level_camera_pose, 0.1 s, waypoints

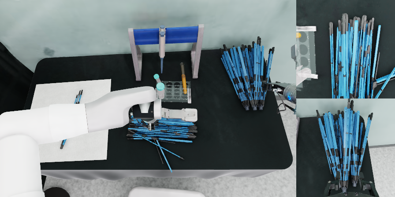R 398 694 366, 4 77 64, 100 2 -9, 40. L -52 785 271, 1 98 21, -3 21 -98, 21. Camera 876, -8 90 42, 100 9 0
R599674341504577564600502491040 L487696318501598521497521402021

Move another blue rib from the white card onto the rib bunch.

R599674341504577564600502492040 L487699317501598521497521402000
